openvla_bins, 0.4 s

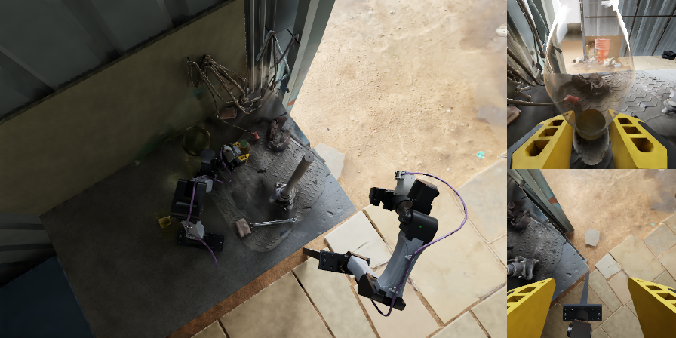R 468 84 1034, 8 -27 96, 99 13 -5, 93. L -42 -77 1294, 84 -44 31, 51 84 -19, 39. Camera 1340, 0 -21 -98

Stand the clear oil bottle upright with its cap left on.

128 128 128 128 128 128 255 128 128 128 127 128 127 216
